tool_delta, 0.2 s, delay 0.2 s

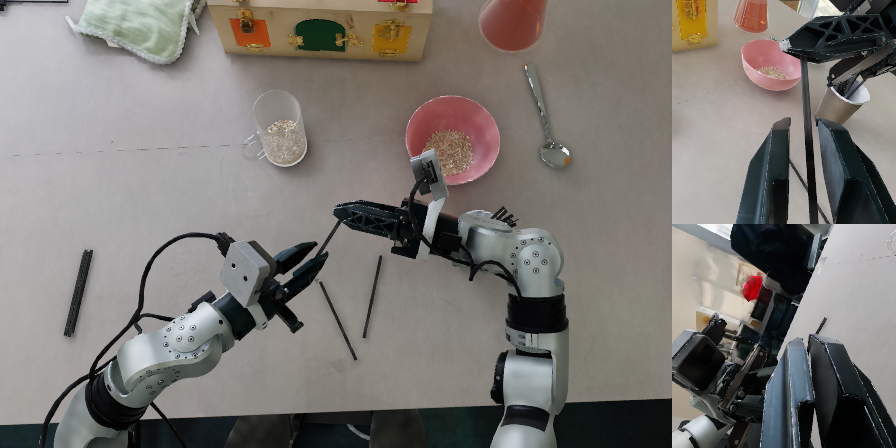R 3 665 173, -96 9 25, 18 91 37, 2. L -32 685 128, 74 25 63, 68 -27 -68, 15. Camera 860, -1 97 23, 100 1 0

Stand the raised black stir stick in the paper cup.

R522508463485506480498 L495505485482482525502
